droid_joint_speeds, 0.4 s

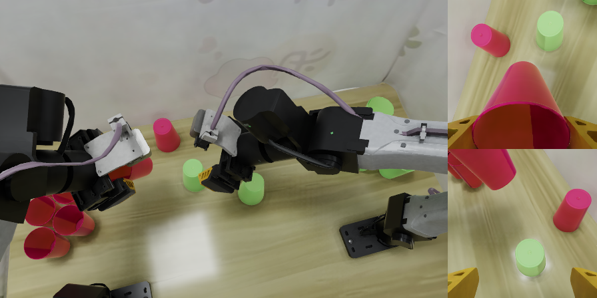R joints 55 80 55 -17 -9 -4, 205 34 170, 28 70 -66, 90 -43 -7, 69. L joints -20 64 67 -70 15 53, 211 190 209, 27 -37 -89, -95 -28 -17, 58. Camera -5 61 713, 37 -10 -92, -25 -97 0

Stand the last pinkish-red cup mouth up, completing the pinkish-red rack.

[0.00, 0.19, -0.11, 0.27, 0.00, 0.01, 0.26, 0.24, 0.47, 0.16, -0.55, -0.41, 0.67, 0.49]
